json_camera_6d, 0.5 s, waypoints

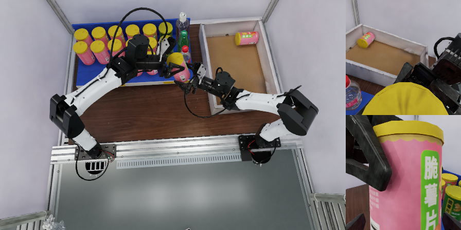R 36 -176 884, -89 -42 15, 45 -85 28, 90. L 25 -209 835, 93 -8 36, 27 80 -53, 68. Camera 1031, -1 -32 -95
{"right": {"position": [0.036, -0.176, 0.884], "rotation": [-0.008, -0.316, -0.949, 0.446, -0.850, 0.279], "gripper": 0.090}, "left": {"position": [0.025, -0.209, 0.835], "rotation": [0.252, -0.591, -0.766, 0.274, 0.803, -0.529], "gripper": 0.068}}

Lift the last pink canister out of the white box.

{"right": {"position": [0.122, -0.181, 0.883], "rotation": [-0.163, -0.262, -0.951, 0.515, -0.845, 0.144], "gripper": 0.090}, "left": {"position": [-0.058, -0.228, 0.823], "rotation": [0.245, -0.630, -0.737, 0.436, 0.751, -0.496], "gripper": 0.058}}
